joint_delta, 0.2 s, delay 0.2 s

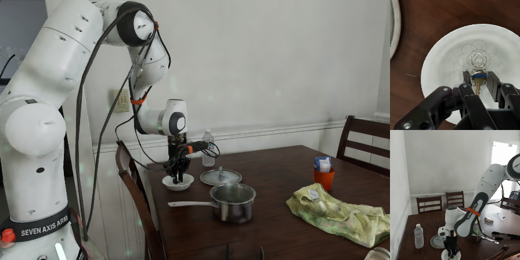R joints -2 32 17 -122 -14 154 -63, 538 161 33, -1 3 -100, -100 2 1, 24. Camera -115 -615 476, 69 69 -22, 70 -71 -4

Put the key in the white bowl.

R525518478513479516523476
